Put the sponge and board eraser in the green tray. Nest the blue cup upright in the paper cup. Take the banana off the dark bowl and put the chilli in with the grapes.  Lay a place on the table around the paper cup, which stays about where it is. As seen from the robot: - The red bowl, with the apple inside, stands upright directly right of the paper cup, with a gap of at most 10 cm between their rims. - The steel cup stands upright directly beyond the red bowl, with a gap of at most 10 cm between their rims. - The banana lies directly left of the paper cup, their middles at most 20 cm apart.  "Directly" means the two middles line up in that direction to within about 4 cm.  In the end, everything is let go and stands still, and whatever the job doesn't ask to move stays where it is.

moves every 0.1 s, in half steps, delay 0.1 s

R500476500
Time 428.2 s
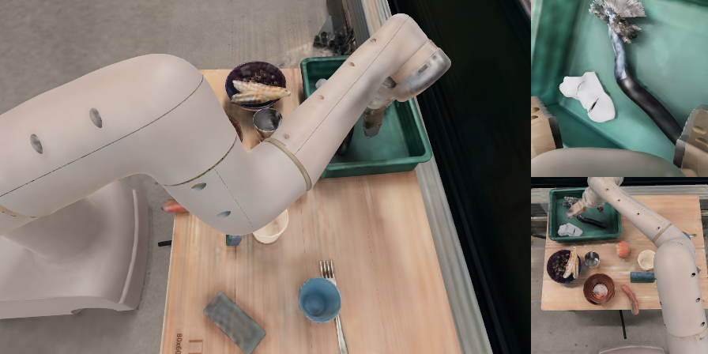C563 R555664384500590544541541418162e477577300

R498454500
R488452486
R478462474500500500500
R466478452490504500487
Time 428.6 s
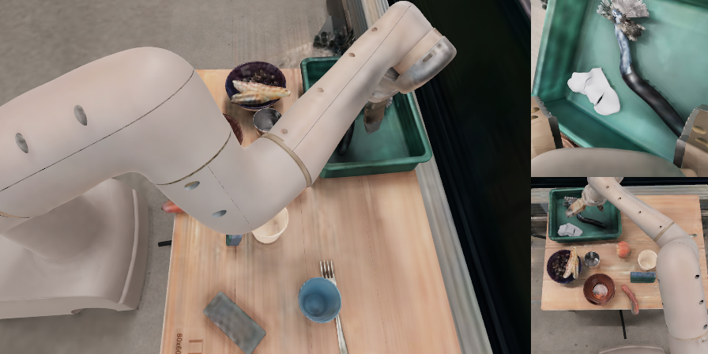C563 R553658383499590544541540418162e476574298

R456486442484506500487
R458488446484504498493
R460492444482504498482
R456498444480504500483
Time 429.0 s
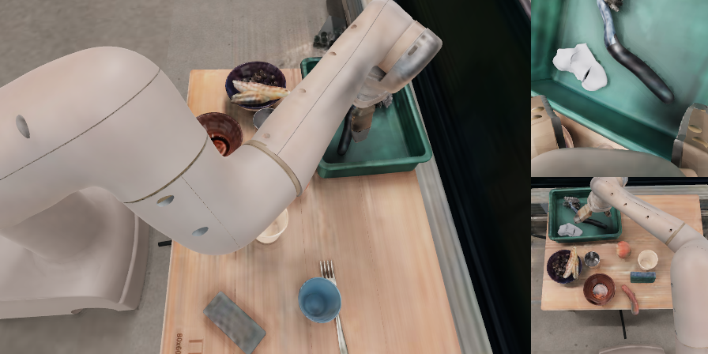C563 R544656373500594534538531413146e471566290

R454500442478504500491
R456504440476506500500
R456506440476506500500
R456506442478506500500
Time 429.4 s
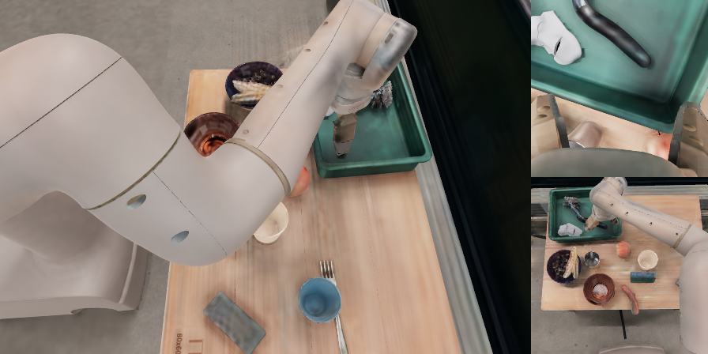C563 R534657361501598519534517407134e467559286

R456510442480504500500
R456512442482504502500
R460512446484504502500
R474508462490502500500
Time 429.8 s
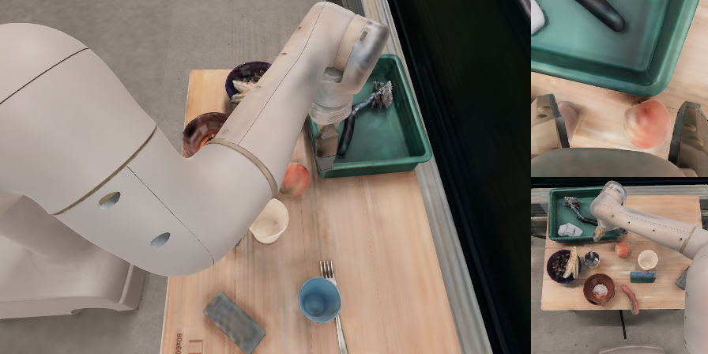C563 R525659350500600505530505405134e464554283

R480510470
R480512472e486484484
R480510474e486484486
R484506478
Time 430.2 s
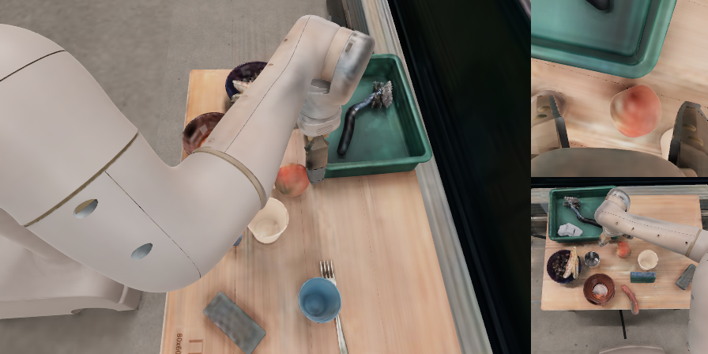C563 R520662345500600502530502405134e462552280

R488506482
R490506484
R490506488
R490506490
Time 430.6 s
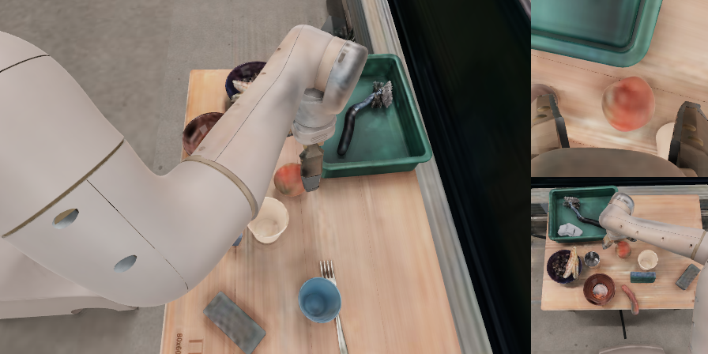C563 R518663341500600502530501405134e460551277

R490506490
R492504490
R496502494
hold
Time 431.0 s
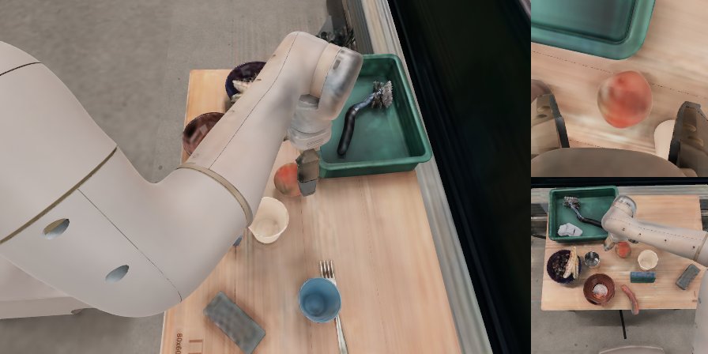C563 R517664339500600502530501405134e459551276

hold
hold
R490512490
R482524480
R486532482
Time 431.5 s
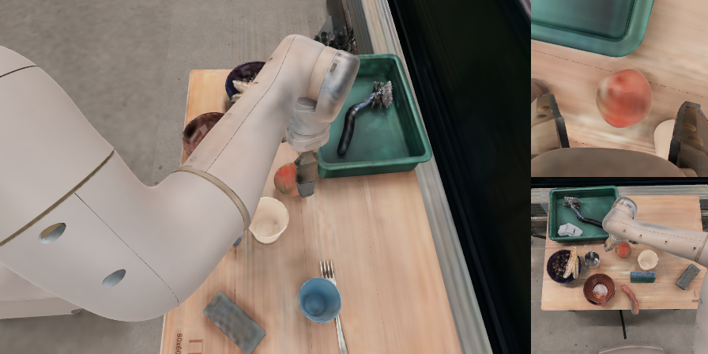C563 R515666338500600502530502405134e459551275

R494538490
R498536498
R498530496
R498524498
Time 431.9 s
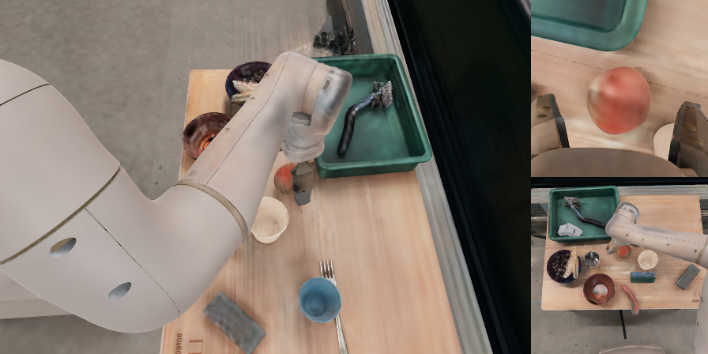C563 R515672337501600502530502405134e459553274

R498520500
R498514500498500500460
R498508500498500500460
R498504500500500502460
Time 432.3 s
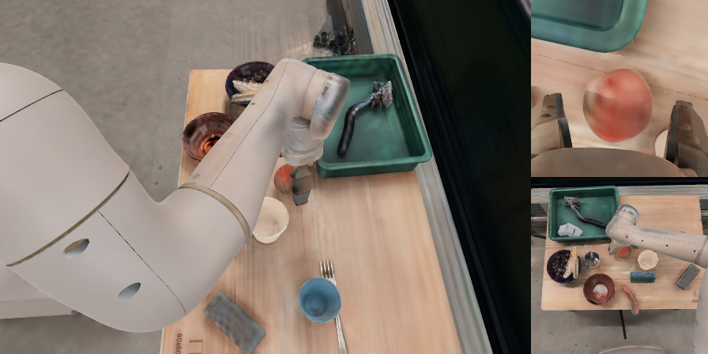C563 R514674337501600501529501404111e460555274

R498502500500500502460
R500502500500500500460
R500502500500500500460
R500500500500500500460
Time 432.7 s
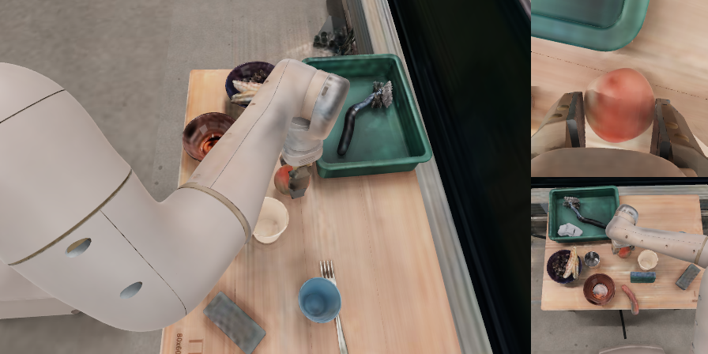C563 R514675337500600501530501404078e460555274

R500500500500500500460
R500482500
R500462500
R502438500
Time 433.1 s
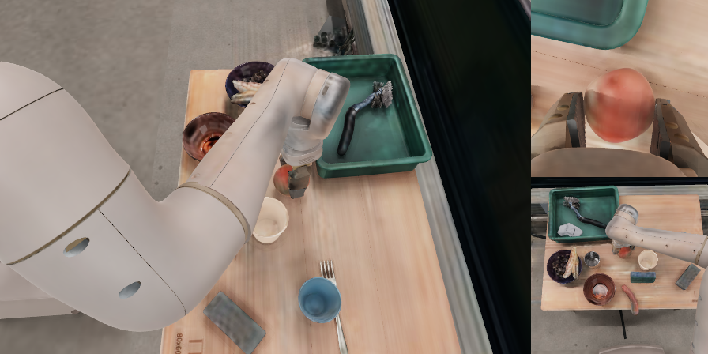C563 R514672336500600501530501405078e459553274

R504422502
R506448500
R504478502
R500496500
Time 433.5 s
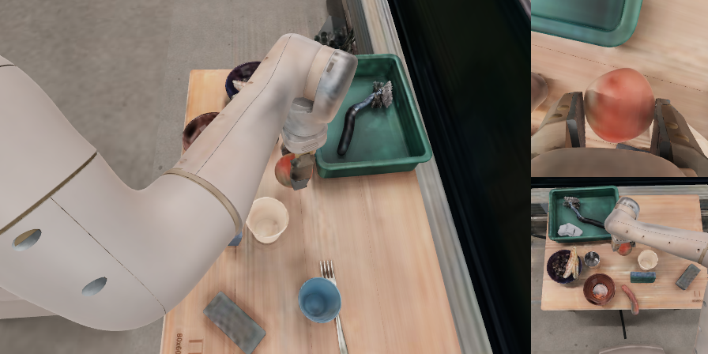C563 R514663337500600501530501404078e456549273

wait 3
R482484510
R466470520
R452468528
R444472530
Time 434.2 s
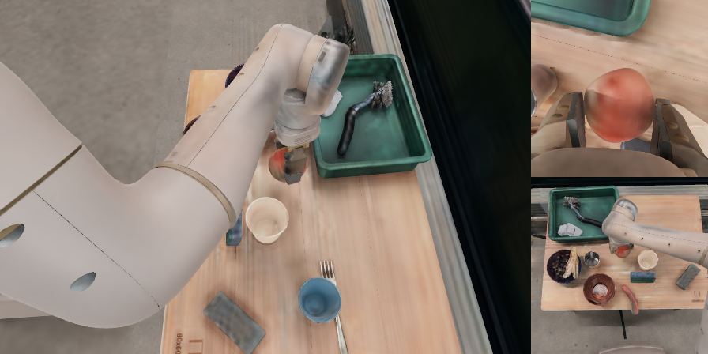C563 R508659340500600501529501404078e454546273

R450476526
R450480528
R444484532
R438484536
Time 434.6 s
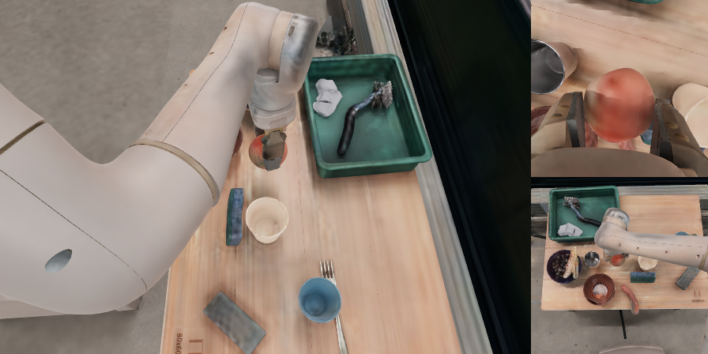C563 R498655345500600501529501404078e452542274

R462488522
R462494524
R448498532
R436496540
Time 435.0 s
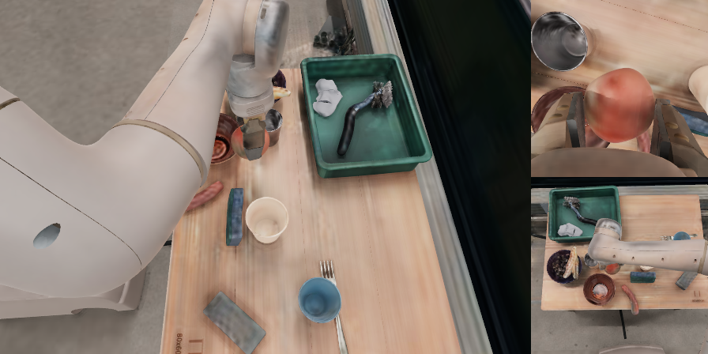C563 R489654351500600501529501404078e450539275

R460496524
R462504524
R448512530
R448510532
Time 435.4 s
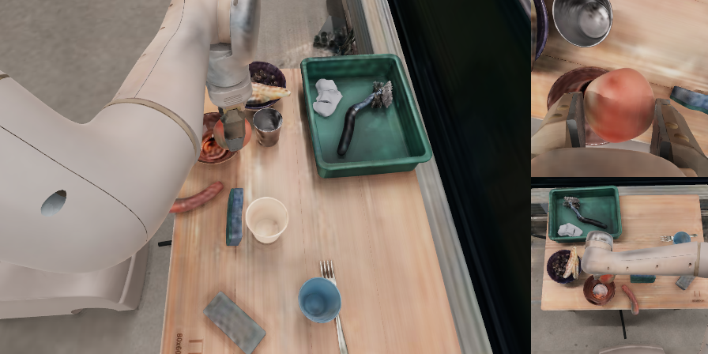C563 R479654356500600501528501404078e450538278

R456518528
R458528528
R462540524
R472544518
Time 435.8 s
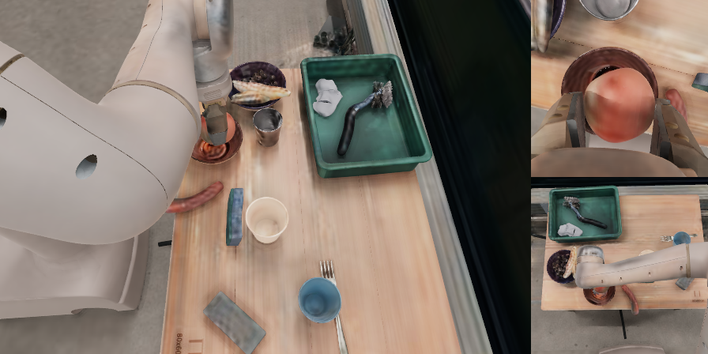C563 R469659362501600502529501404078e452539282

R482532510
R490528504
R498530502
R498530500
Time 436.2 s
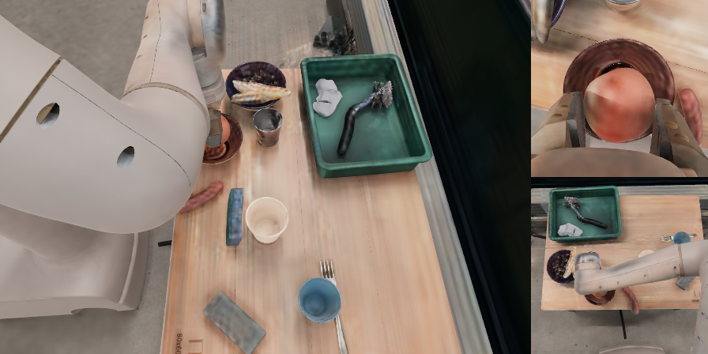C563 R467664364501600502529501404078e455541284

R496524500
R496520500
R498520500
R498518500
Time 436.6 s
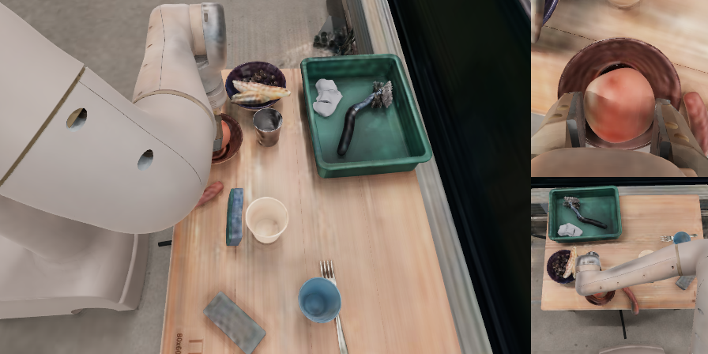C563 R467669364500600502529501404078e458544285

R498518500
R498516500
R498510500498500500521
R500506500498500500521
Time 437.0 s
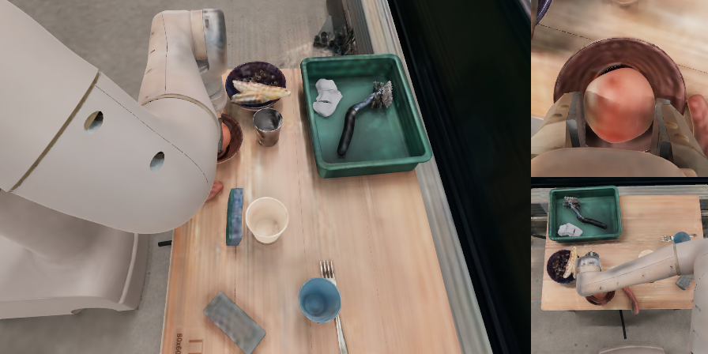C563 R467671364500600501529501404079e459545286

R500504500500500500517
hold
hold
hold
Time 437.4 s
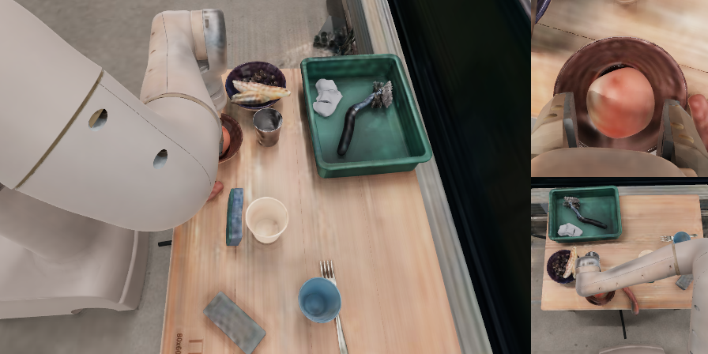C563 R467672364500600501529501404097e458544286

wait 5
R500474498
R500450498
R510438492
R518440484
R528448466500500498509
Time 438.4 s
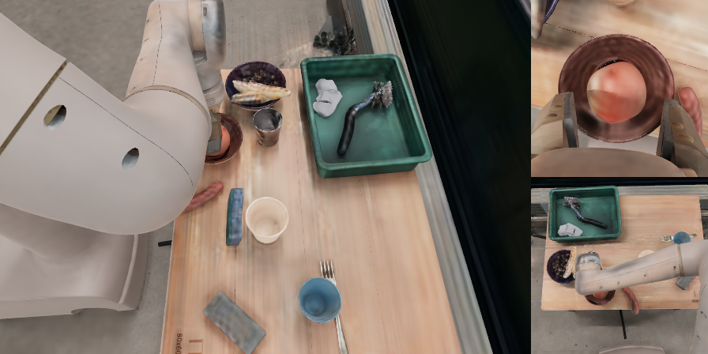C563 R467664362500600501530501405097e455541283

R534454454500500498509
R538464444500502500522
R540472438500504500518
R538476438500504500509
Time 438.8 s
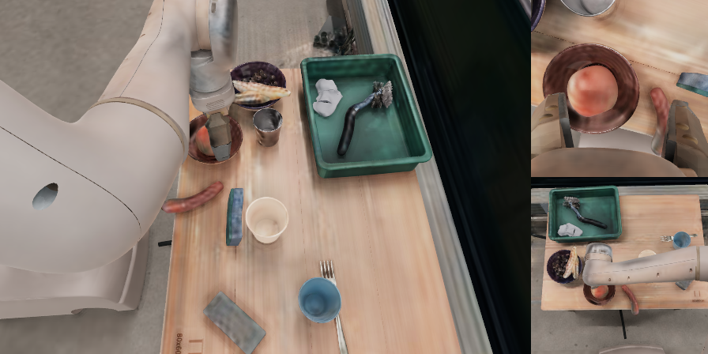C563 R473656353500600501531501405117e447536276

R538480438500502500513
R540484436500502498512
R540486436500504498507
R526490458
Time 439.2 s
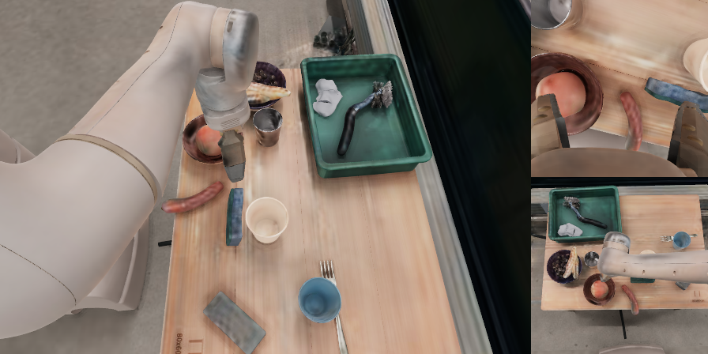C563 R481653340500600501531500405133e441535268

R526492456
R534492446
R540492434
R526494458
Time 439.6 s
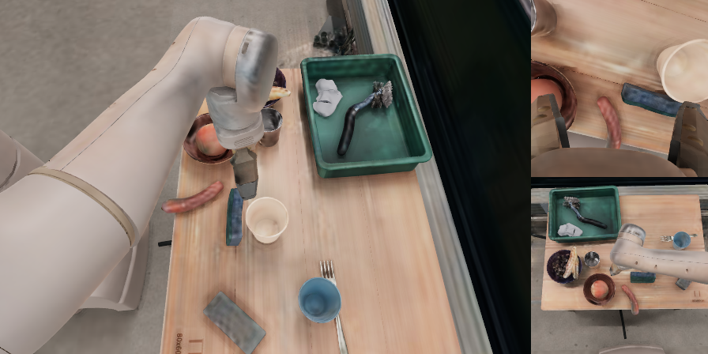C563 R487652330501600501531500405133e438534263

R524498458
R532498448
R538498436
R524500458
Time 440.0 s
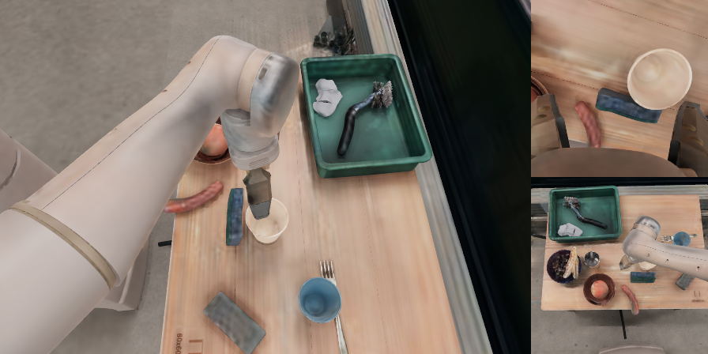C563 R493651320501600500530500405133e435535259

R524502458
R532500448
R538502436
R524502458
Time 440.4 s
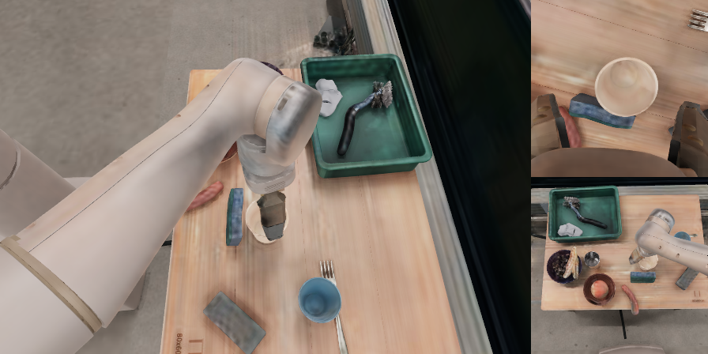C563 R499651310501600500530500405133e433536256

R524504458
R532504448
R536506438
R524504460
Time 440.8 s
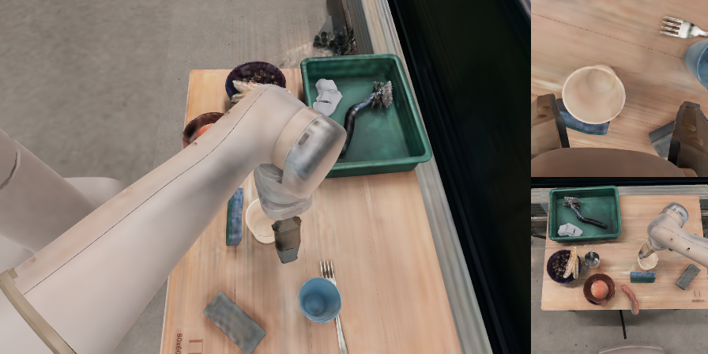C563 R505652300501600500530500405133e433538253

R524504460
R532506448
R536510436
R524508460
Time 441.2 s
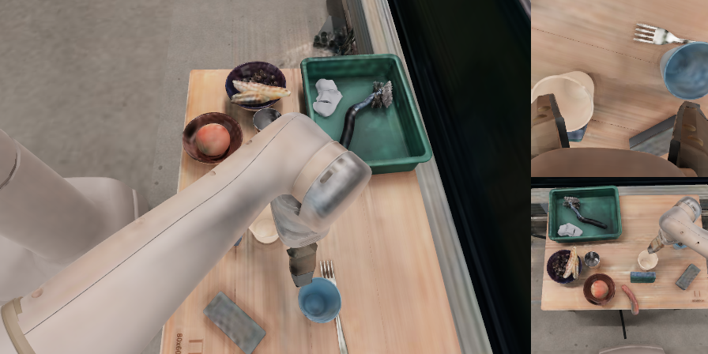C563 R512654288501600500530500405133e433541251

R524510460
R532512452
R530514448
R524512460
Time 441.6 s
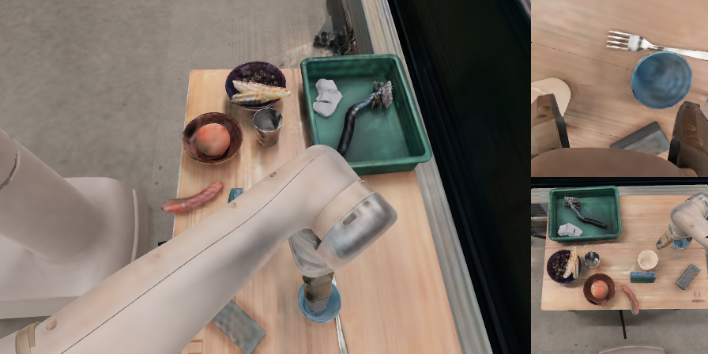C563 R517655280501600500530500405133e435544249

R520510468
R516510476
R512510480
R510508484
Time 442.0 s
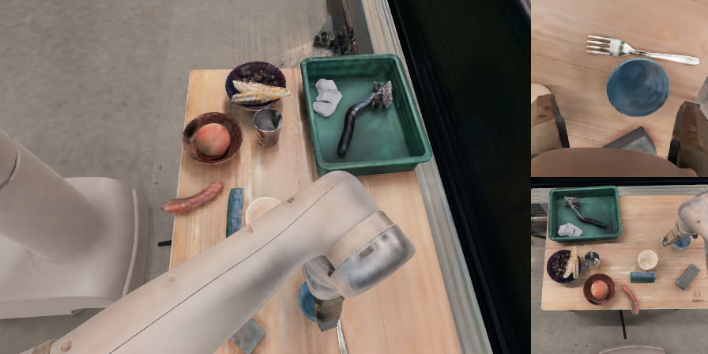C563 R521658274501600501529500404133e436547248

R510506486
R510506488
R508506488
R508504490
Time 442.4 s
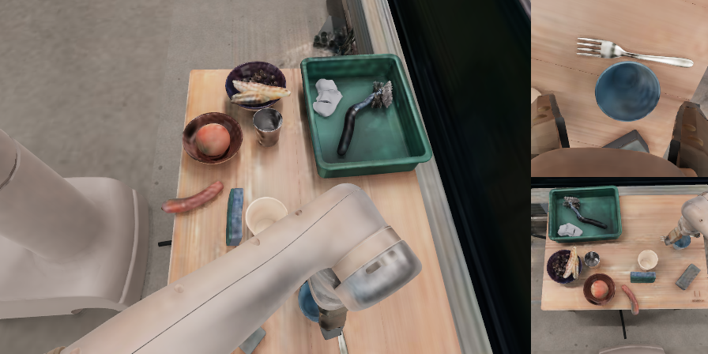C563 R522659271501600501529500404133e437548247

R508504490
R506502494
hold
hold
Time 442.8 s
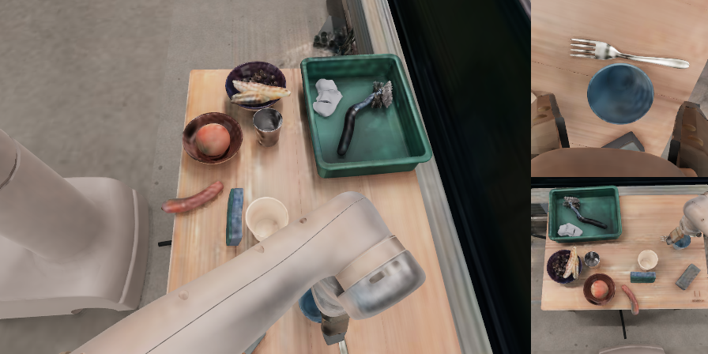C563 R523660269500600501529500404133e438550247

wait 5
R502514500
R504530498
R502534498
R500530500
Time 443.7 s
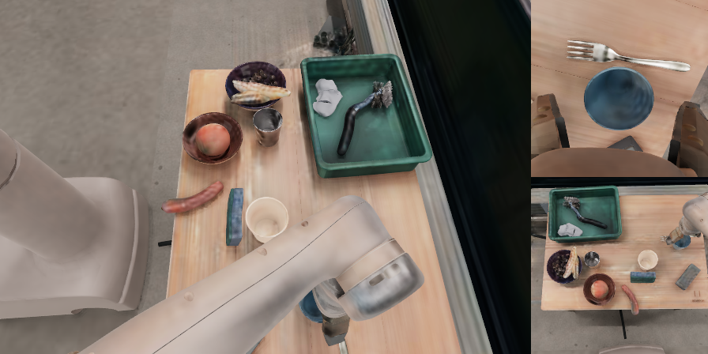C563 R524663269501600500530500404133e438551247

R498524500
R498520502
R498512502500500502460
R498506502500500502460
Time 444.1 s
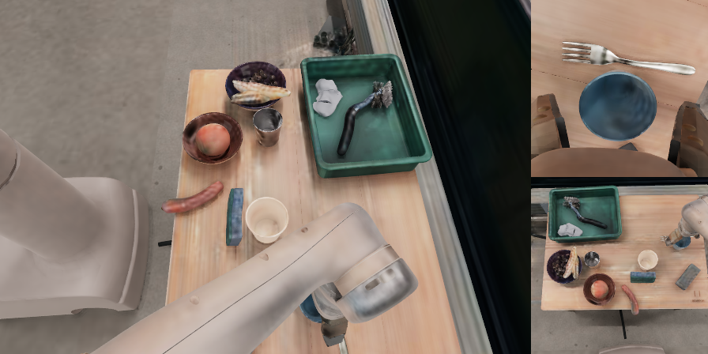C563 R524667269501600501529500404127e440553247

R500502502502500500460
R500500500502500500460
R498500500500500500460
R498500500500500500460
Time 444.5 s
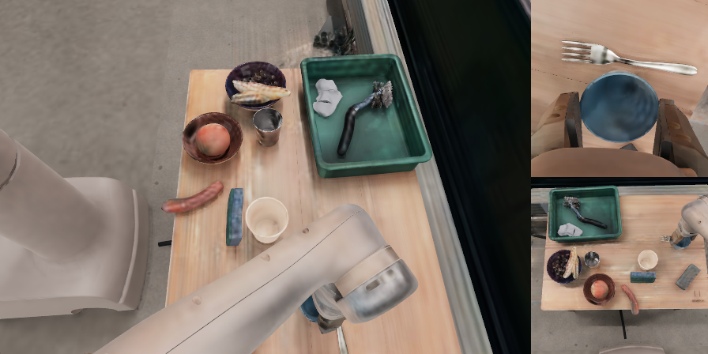C563 R524668269500600501530501404086e440554247

R500500500500500500460
R500500500500500500460
R500480500
R500462500
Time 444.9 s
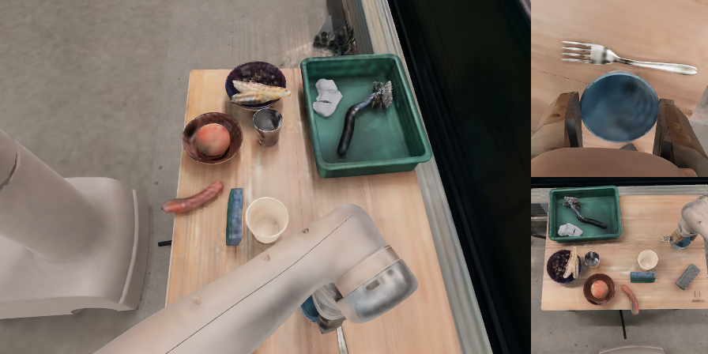C563 R524668269500600501530501404086e440553247

R502438500
R504424500
R506448500
R504478500
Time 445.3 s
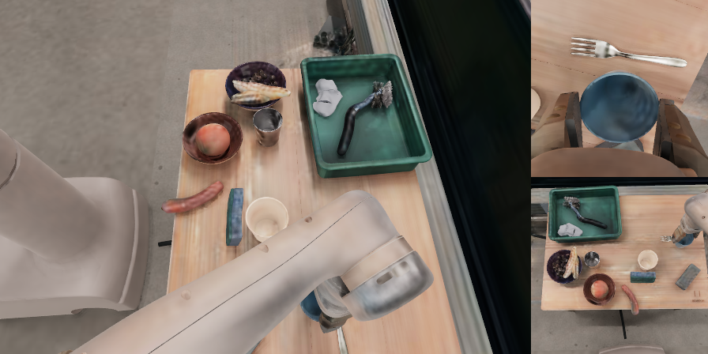C563 R524657269500600501530501404086e437549247

R500496502
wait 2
R496476508
R494454512
R488448524
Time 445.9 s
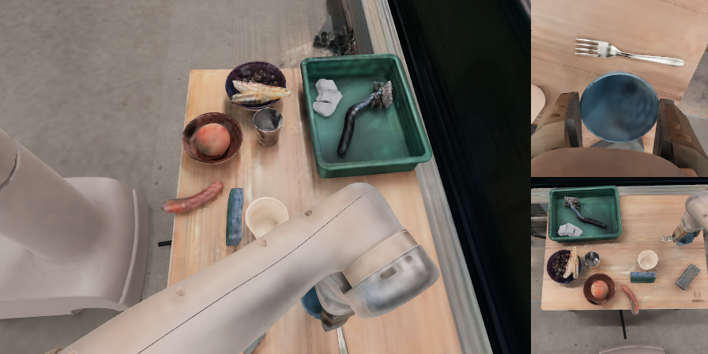C563 R523653270500600501530501404086e436547248

R482452534
R472458546
R468462552
R468468552
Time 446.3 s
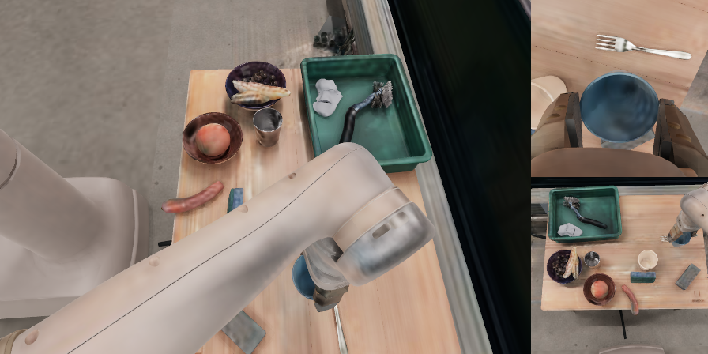C563 R519644277500600501529501404086e433541250

R466474554
R464480558e486464520
R464482560e486466520
R480486538
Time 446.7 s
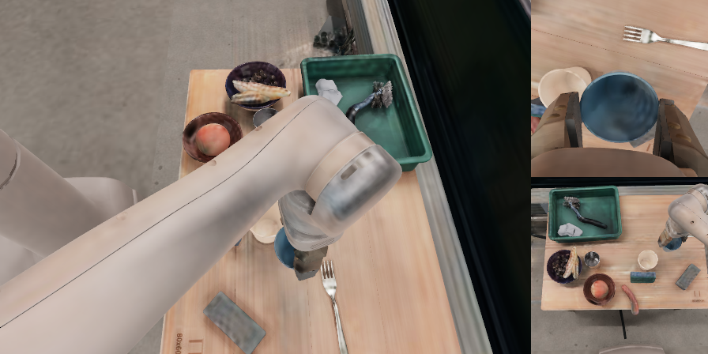C563 R511640289500600501529501404086e430535252

R478494544
R468500556
R462498566
R476498542
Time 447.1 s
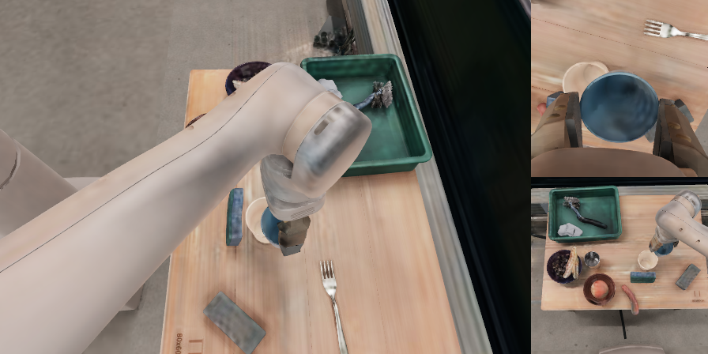C563 R504639300500600501529501404086e429532255

R478508540
R472518548
R478542540
R490556522
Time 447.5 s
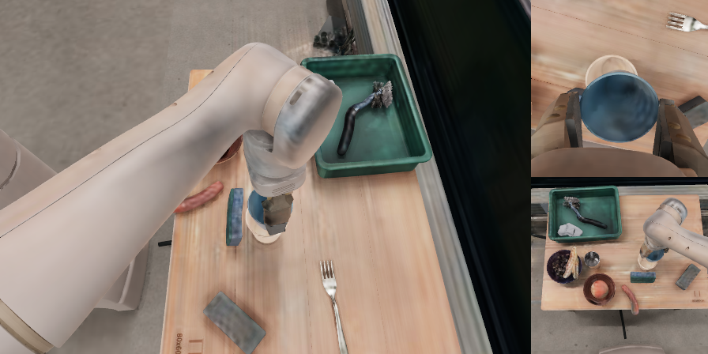C563 R500642307500600501529501404086e429531256

R494544510
R496538504
R500540500
R498540500
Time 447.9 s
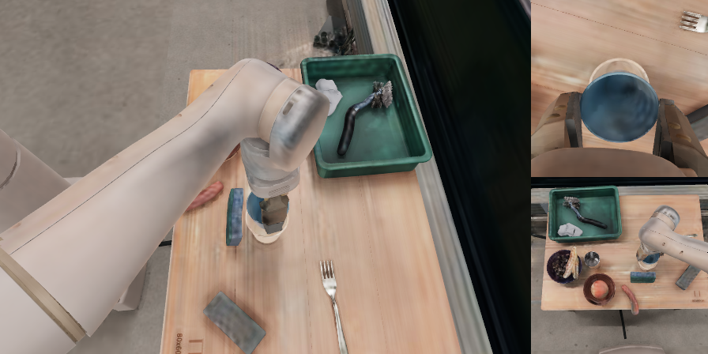C563 R500650309501600501529501404086e432534257

R498534500
R498528500
R498522500
R500520500
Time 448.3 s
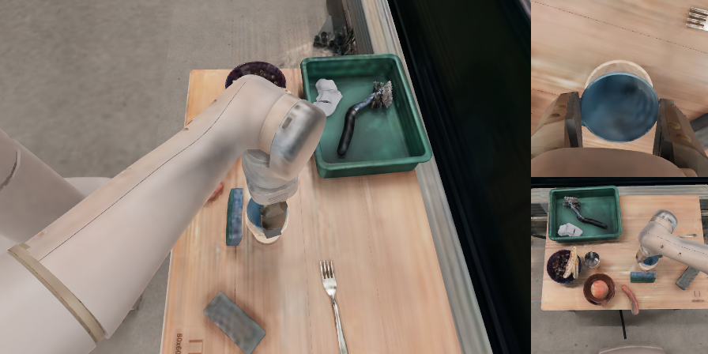C563 R499656309500600501529501404086e435537256

R500518500
R500518500
R500518500
R498514500
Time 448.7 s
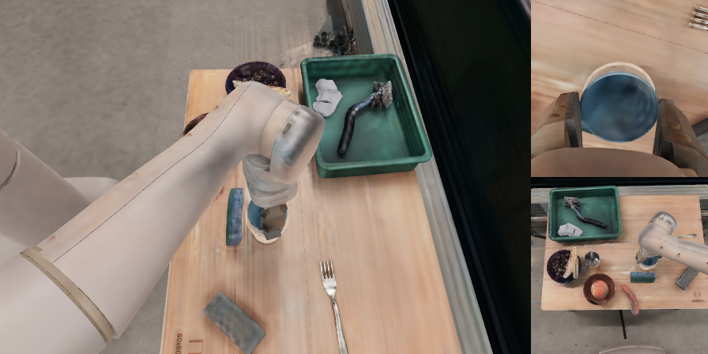C563 R500659309500600501529501404086e436538256

R498508500500500500521
R500504500500500500521
R500504498500500500517
hold
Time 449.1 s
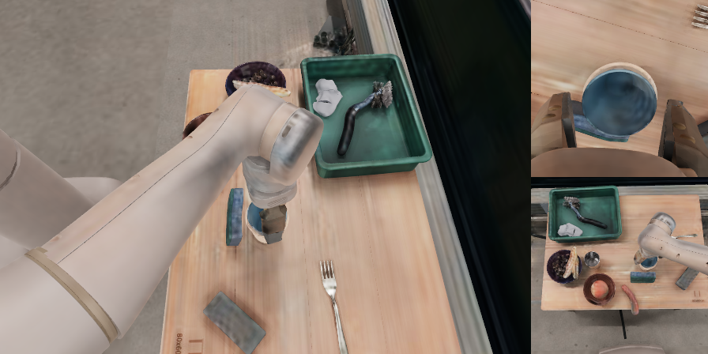C563 R499660309500600501529501404104e436538256

hold
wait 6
R500476500
R500452498
R496448486500502498500
